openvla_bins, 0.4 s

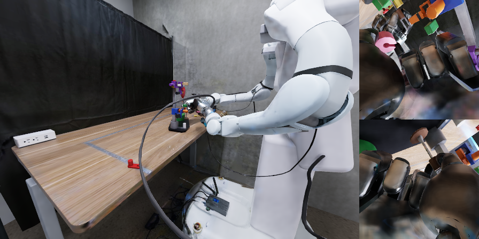R 50 -60 938, -39 68 -62, 90 13 -42, 12, tips -19 -150 240, -19 -173 241, -5 -143 145, 21 -137 143, 37 -147 131. L 119 -57 856, -27 29 92, -39 -91 16, 29, tips -43 147 230, -43 188 229, -20 155 132, 0 156 130, 15 166 116. Camera 294, 0 -97 -26

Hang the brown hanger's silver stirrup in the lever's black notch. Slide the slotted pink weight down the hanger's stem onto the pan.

126 128 126 128 127 128 0 128 128 128 128 128 128 128 128 128 128 128 128 128 128 128 128 128 128 128 128 128 0 128 128 128 128 128 128 128 128 128 128 128 128 128 128 128
